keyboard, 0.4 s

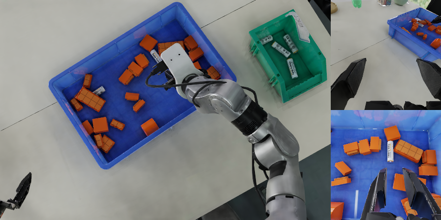R 16 958 309, -37 74 56, 81 -5 59, 23. L -325 907 69, 30 41 86, 95 -18 -24, 82. Camera 1017, 0 98 22, 100 0 0

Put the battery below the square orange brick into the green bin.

R> a3 f2 x1
